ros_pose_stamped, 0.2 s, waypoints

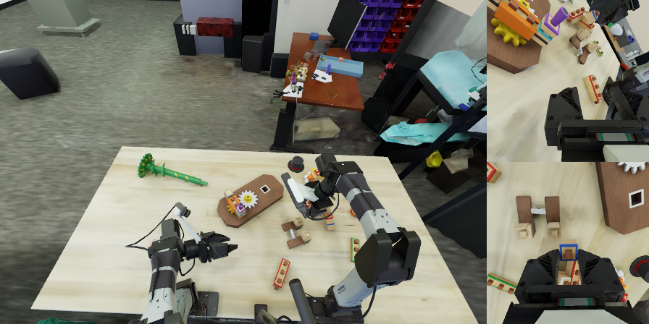R 325 -172 123, 3 23 -97, 92 37 12, 31. L 178 119 130, 34 -89 -31, -54 -45 71, 57. Camera -58 76 865, 63 1 -78, 4 -100 2
right_pose: {position: {x: 0.3249, y: -0.1722, z: 0.1233}, orientation: {x: -0.552, y: -0.826, z: -0.105, w: 0.049}}
right_gripper: {position: 0.0307}
left_pose: {position: {x: 0.1777, y: 0.1191, z: 0.1302}, orientation: {x: 0.795, y: -0.146, z: 0.308, w: 0.502}}
left_gripper: {position: 0.0567}

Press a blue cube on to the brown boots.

right_pose: {position: {x: 0.2965, y: -0.1715, z: 0.1111}, orientation: {x: -0.559, y: -0.820, z: -0.070, w: 0.104}}
right_gripper: {position: 0.0000}
left_pose: {position: {x: 0.1756, y: 0.1161, z: 0.1352}, orientation: {x: 0.782, y: -0.134, z: 0.303, w: 0.527}}
left_gripper: {position: 0.0578}
